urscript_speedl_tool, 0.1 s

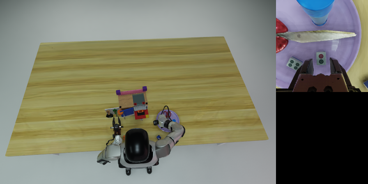R 196 1276 358, 17 98 1, 6 -1 -100, 28. L -182 1171 382, -14 -8 99, -99 0 -14, 26. Camera 1299, -1 89 46, 100 1 0

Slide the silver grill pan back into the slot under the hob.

speedl(in_tool([0.002, -0.004, -0.041, 0.00, 0.00, 0.00]), a=5) # right
rq_move(162) # right
speedl(in_tool([-0.014, -0.031, -0.048, 0.30, 0.15, 0.09]), a=5) # left
rq_move(170) # left
